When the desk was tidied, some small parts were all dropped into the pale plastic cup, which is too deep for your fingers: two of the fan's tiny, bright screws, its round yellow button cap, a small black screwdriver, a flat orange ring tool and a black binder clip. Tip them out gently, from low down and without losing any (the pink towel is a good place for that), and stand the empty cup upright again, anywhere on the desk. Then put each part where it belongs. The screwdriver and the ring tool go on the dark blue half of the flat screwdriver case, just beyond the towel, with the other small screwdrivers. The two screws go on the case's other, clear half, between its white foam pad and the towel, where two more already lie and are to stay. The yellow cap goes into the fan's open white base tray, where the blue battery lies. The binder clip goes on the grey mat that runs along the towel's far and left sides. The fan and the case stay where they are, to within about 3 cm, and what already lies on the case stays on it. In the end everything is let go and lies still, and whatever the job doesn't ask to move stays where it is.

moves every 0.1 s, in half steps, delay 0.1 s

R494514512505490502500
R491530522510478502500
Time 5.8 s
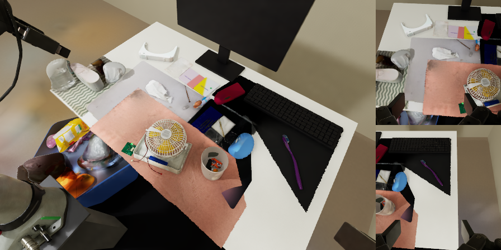C559 R568578244527587542582503442088e467532130 L420574349529586542583500444087e348533213

R481556544520460504500
R473576564530444508500
R465594579537432511500
R460604588539426512500
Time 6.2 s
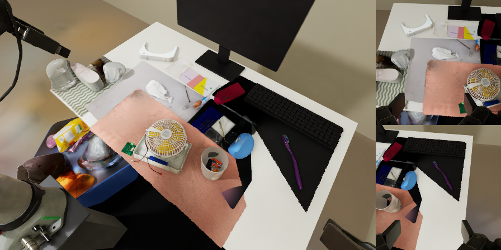C559 R566585249517583553591507459088e475532125 L420574349529586542583500444087e348533213

R458608592539422512500
R460608592539422512500
R466606590538424510500
R472606589537424511500
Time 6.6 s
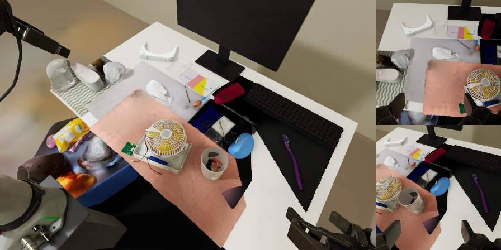C559 R559601261487570570599517501088e503531119 L420574349529586542583500444087e348533213

R476602589536426509500
R483598588537426507500
R484596590537426507500
R480596587537424509500
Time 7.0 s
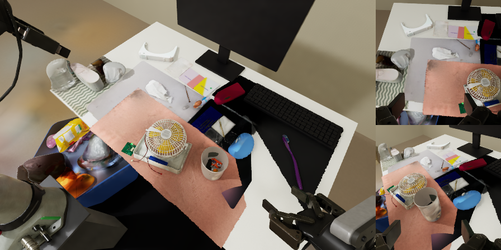C559 R553619273456555570589518542088e541535127 L420574349529586542583500444087e348533213

R476590587540422510500
R474582588544422512500
R471574583545428516500
R468570576544434519500
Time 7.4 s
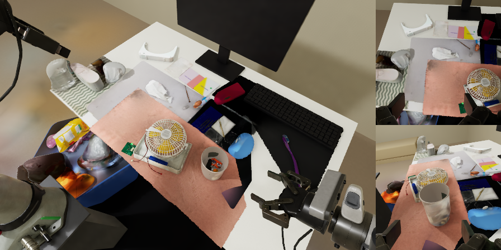C559 R549634282432547556568512572088e567544145 L420574349529586542583500444087e348533213

R469566564535454517500
R469564555525472515500
R467564542517488512500
R465562533512494507500
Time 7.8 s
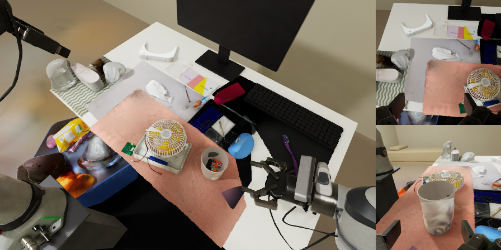C559 R543648292415535540544504590088e583564163 L420574349529586542583500444087e348533213

R466558525511498504500
R468556526510500502500
R476536525510502502500
R485518520508502503500
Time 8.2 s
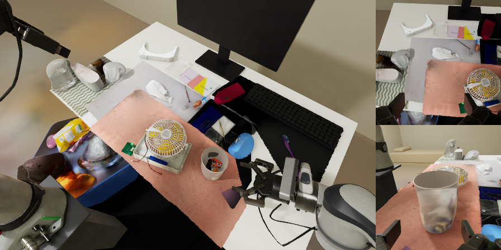C559 R539657294414533538541503591088e585572167 L420574349529586542583500444087e348533213

R495502518508502503500
R500496513507502501500
R502496513507502501500
R499496512507500501500
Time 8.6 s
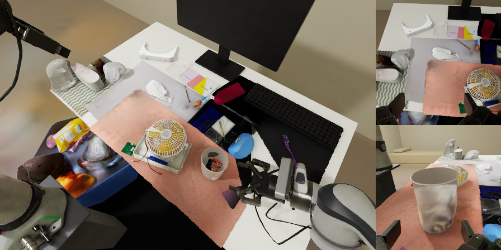C559 R537659295414532539542503591088e586575168 L420574349529586542583500444087e348533213

R499494512507502501500
R499492512505502502500
R499492507
R501492502
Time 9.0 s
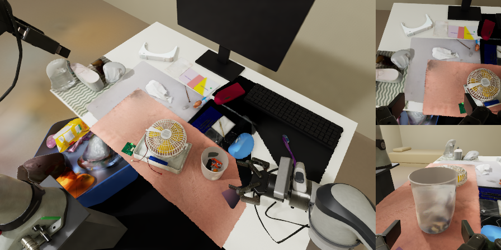C559 R537660297414532539541501591088e586577168 L420574349529586542583500444087e348533213

R501494497
R503496496
R500498496
R497500495
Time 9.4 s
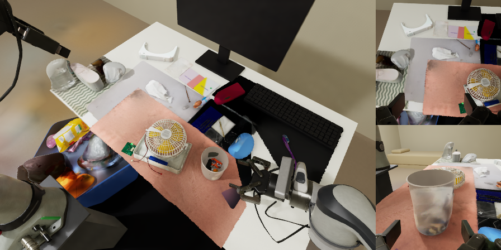C559 R537659297414530541543500590088e586579167 L420574349529586542583500444087e348533213

R494500496
R494500496
R494500496
R494500496
R496500495
R496500495
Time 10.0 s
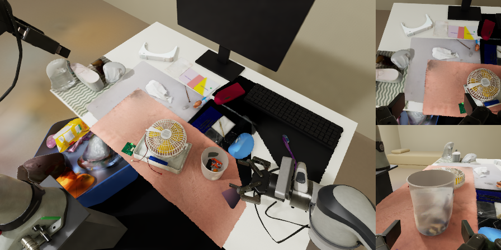C559 R537659297414530541543500591088e586579167 L420574349529586542583500444087e348533213

hold
hold
hold
R503502496
